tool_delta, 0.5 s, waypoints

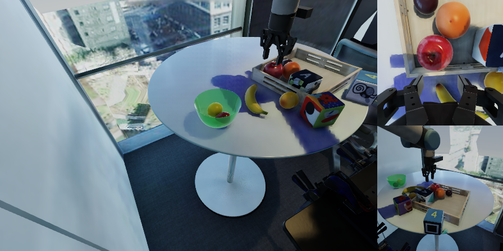R 287 343 661, 0 100 -1, 48 -1 -88, 54. Camera 463, -7 72 69, 100 9 0

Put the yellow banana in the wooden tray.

R403529531500500425499
